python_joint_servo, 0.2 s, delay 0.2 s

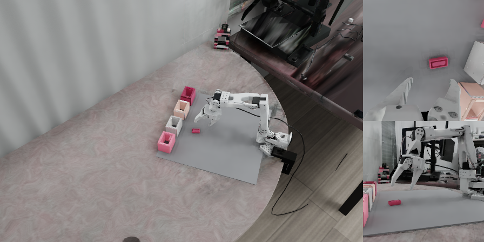R joints -5 14 -4 71 9, 252 22 58, 17 -1 -98, 97 20 17, 48. Camera 63 832 1040, 22 -61 -76, -94 -33 0
arm.servo_j([-0.093, 0.238, -0.075, 1.237, 0.154])
arm.gripper.move(0.048)

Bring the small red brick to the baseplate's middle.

arm.servo_j([-0.107, 0.539, -0.458, 1.397, 0.212])
arm.gripper.move(0.047)
